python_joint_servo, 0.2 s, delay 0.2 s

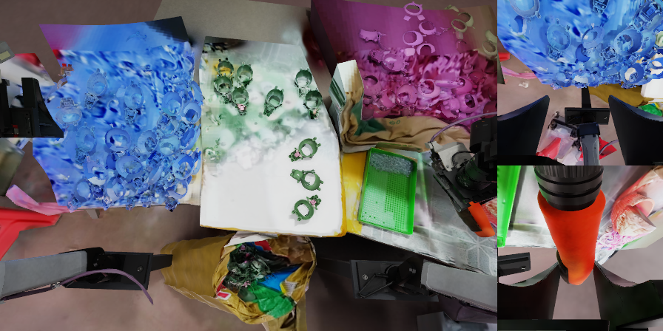R joints -17 86 63 -65 24 -37, 194 -555 130, -9 -41 -91, 34 -87 36, 46. L joints 11 86 110 -88 4 9, 276 448 311, 44 1 -90, 2 -100 0, 87. Camera 74 11 705, 34 1 -94, 3 -100 0
right.servo_j([-0.300, 1.505, 1.102, -1.129, 0.427, -0.638])
right.gripper.move(0.046)
left.servo_j([0.194, 1.507, 1.923, -1.532, 0.078, 0.154])
left.gripper.move(0.087)

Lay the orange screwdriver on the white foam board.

right.servo_j([-0.008, 1.405, 1.110, -1.215, 0.415, -0.711])
right.gripper.move(0.020)
